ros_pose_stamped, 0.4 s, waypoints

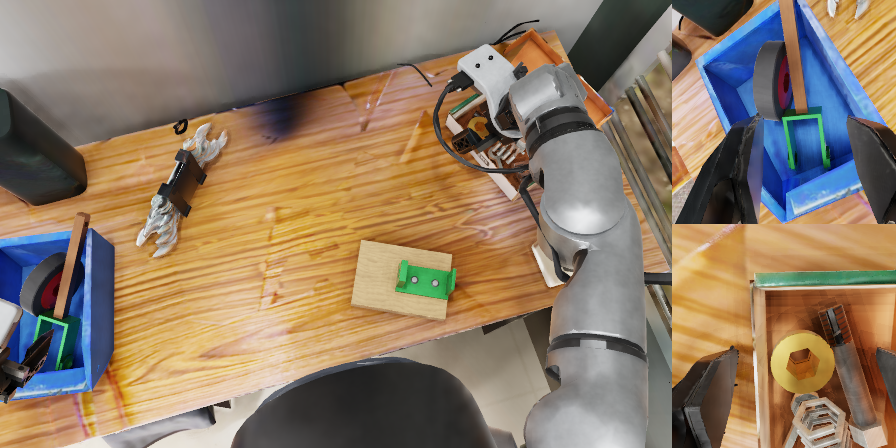R 380 -274 23, 30 8 -95, 32 -95 2, 77. L 247 305 128, 61 -20 -77, -58 -78 -25, 46. Camera 87 15 698, 30 -8 -95, -27 -96 0
right_pose: {position: {x: 0.3795, y: -0.2736, z: 0.0231}, orientation: {x: -0.975, y: -0.159, z: -0.157, w: 0.017}}
right_gripper: {position: 0.0770}
left_pose: {position: {x: 0.2473, y: 0.3050, z: 0.1276}, orientation: {x: -0.879, y: 0.334, z: -0.339, w: 0.013}}
left_gripper: {position: 0.0461}

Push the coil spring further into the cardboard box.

right_pose: {position: {x: 0.3747, y: -0.2577, z: 0.0193}, orientation: {x: -0.974, y: -0.166, z: -0.153, w: 0.026}}
right_gripper: {position: 0.0769}
left_pose: {position: {x: 0.2470, y: 0.3050, z: 0.1274}, orientation: {x: -0.879, y: 0.334, z: -0.339, w: 0.013}}
left_gripper: {position: 0.0458}
